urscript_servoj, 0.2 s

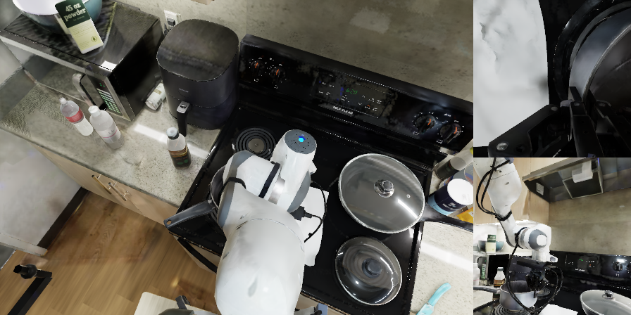R joints -5 0 2 -136 7 133 -5, 483 -6 142, -5 9 -99, 4 100 9, 7. Camera 148 8 1036, 45 12 -89, 26 -97 0
servoj([-0.0818, -0.0008, 0.0341, -2.3752, 0.1263, 2.3227, -0.0795])
rq_move(234)

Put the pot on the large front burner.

servoj([-0.0753, -0.0558, 0.0421, -2.4615, 0.1611, 2.3940, -0.1301])
rq_move(255)
